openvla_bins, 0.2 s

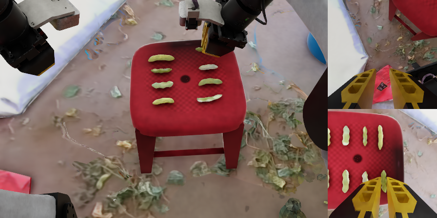R 92 -132 598, -42 41 81, -2 -90 44, 10. L -221 -88 491, 3 33 94, 67 69 -26, 27. Camera 687, -6 -54 -84

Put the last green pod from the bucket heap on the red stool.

128 128 128 128 128 128 19 128 128 128 128 128 128 76
